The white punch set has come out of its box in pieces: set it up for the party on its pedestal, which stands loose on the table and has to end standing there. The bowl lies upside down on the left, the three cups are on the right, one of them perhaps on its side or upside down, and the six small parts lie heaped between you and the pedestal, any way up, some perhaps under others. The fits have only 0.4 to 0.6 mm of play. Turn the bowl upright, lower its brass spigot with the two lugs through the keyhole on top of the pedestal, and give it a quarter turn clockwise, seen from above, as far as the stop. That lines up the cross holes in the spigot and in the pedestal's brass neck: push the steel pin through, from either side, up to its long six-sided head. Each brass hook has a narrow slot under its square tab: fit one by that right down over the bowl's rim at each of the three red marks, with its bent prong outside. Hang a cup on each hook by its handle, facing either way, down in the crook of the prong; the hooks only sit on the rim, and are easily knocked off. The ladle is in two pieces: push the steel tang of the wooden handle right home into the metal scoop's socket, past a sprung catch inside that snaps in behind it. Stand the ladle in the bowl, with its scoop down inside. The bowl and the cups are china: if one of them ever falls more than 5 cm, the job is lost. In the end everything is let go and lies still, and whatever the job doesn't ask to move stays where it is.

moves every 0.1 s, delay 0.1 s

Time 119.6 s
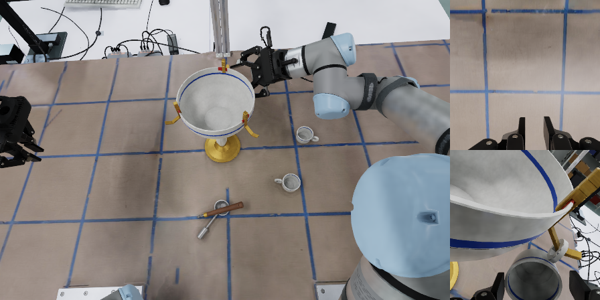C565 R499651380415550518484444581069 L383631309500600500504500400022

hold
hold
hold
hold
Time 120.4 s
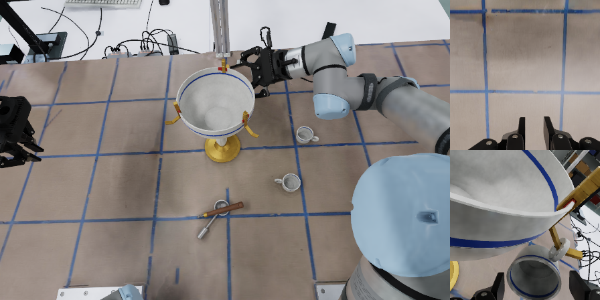C565 R499651380415550518484444581069 L383631309500600500504500400022

hold
hold
hold
hold
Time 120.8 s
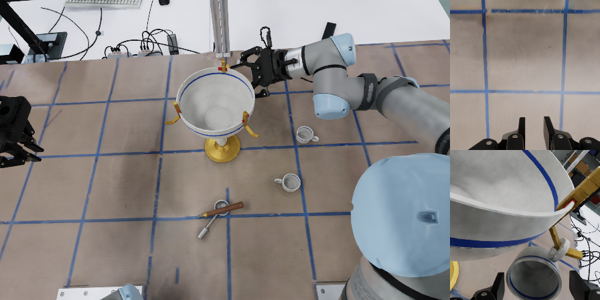C565 R499651380415550518484444581069 L383631309500600500504500400022

hold
hold
hold
hold
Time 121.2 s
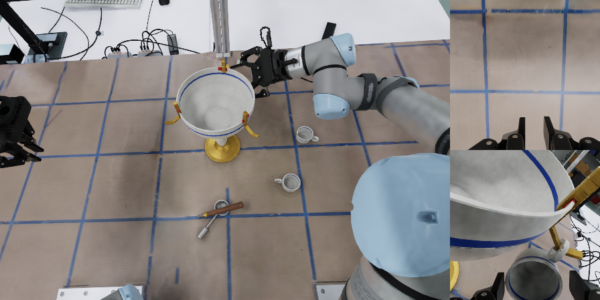C565 R499651380415550517484444581069 L383631309500600500504500400022

hold
hold
hold
hold
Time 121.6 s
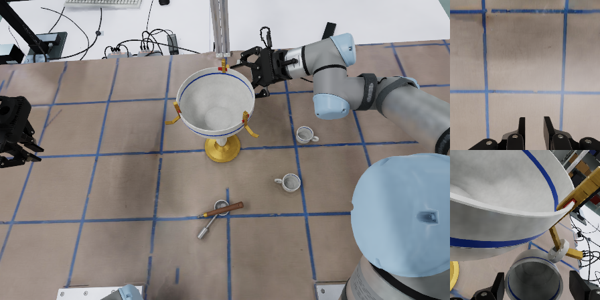C565 R499651380415550517484444581069 L383631309500600500504500400022

hold
hold
hold
hold
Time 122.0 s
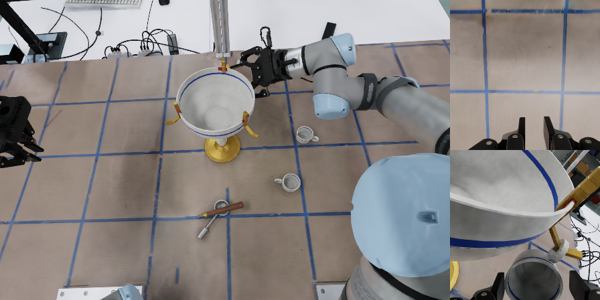C565 R499651380415550518484444581069 L383631309500600500504500400022

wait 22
R505497499
R509494498
R518490496501500499500
R525487494
R534488491503498496500
R540490488506497492500
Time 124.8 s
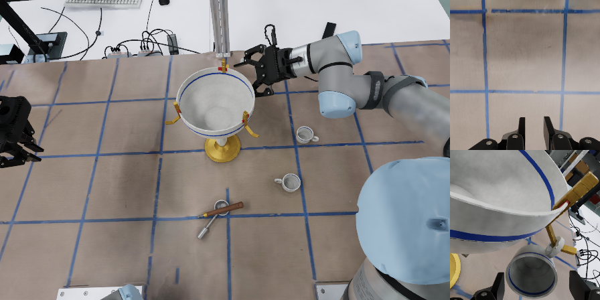C565 R503649379415550518483443581069 L383631309500600500504500400022

R546500484512492484500
R550509480517487477500
R553520477522480470500
R555527475525475465500
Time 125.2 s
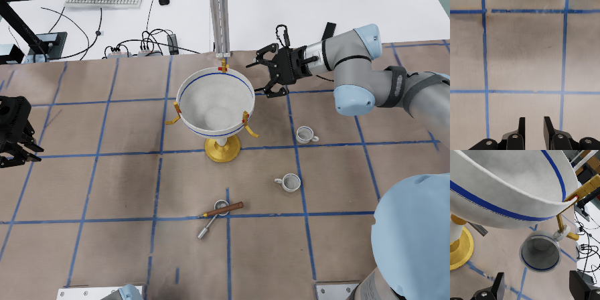C565 R513648376421558518472439574069 L383631309500600500504500400022

R556532473525469463500
R557535472524465461500
R557536472521462461500
R556536472519459462500
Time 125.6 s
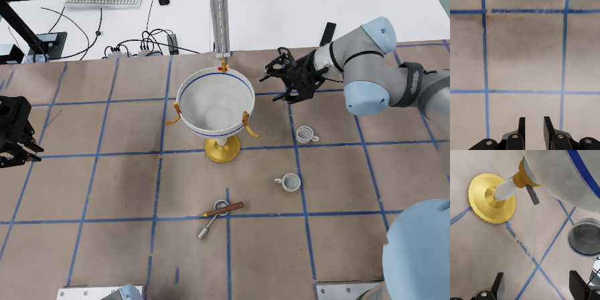C565 R526655370437576516439439550069 L383631309500600500504500400022

R555536472516456463500
R554535472513454464500
R554534473510452465500
R554534473507451466500
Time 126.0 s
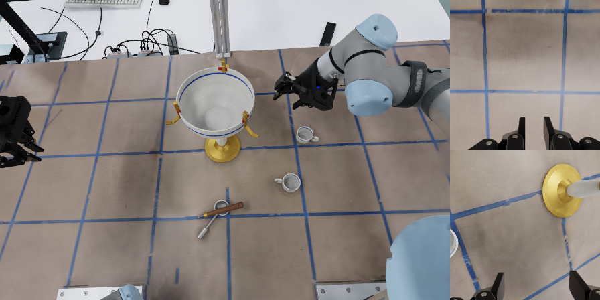C565 R540664364459591510411458515069 L383631309500600500504500400022

R552534474504451467500
R551534475502451469500
R544535478500457473500
R537536481498463477500
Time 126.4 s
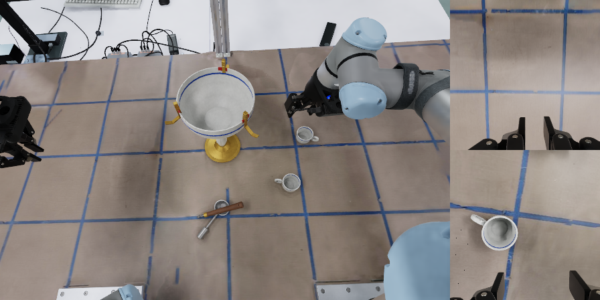C565 R553671358483598504404484475069 L383631309500600500504500400022

R527534487498473484500
R518533490498482489500
R510524494498489494500
R505517496499494497500
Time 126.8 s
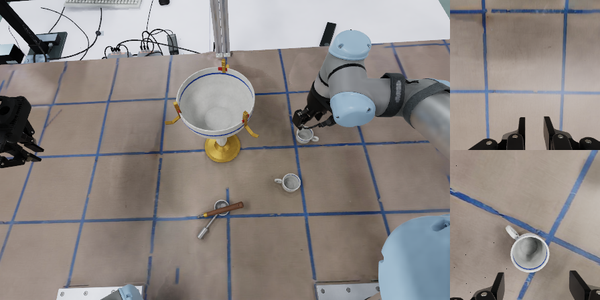C565 R560679355498600500412498452069 L383631309500600500504500400022

R502511497499497498500
R501506498
R500504499
R500503499
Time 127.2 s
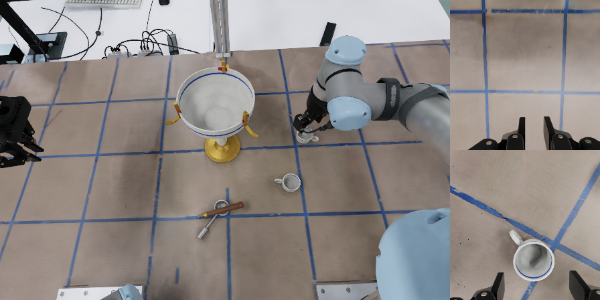C565 R561682355500600500414500449069 L383631309500600500504500400022

R500503499
hold
hold
hold
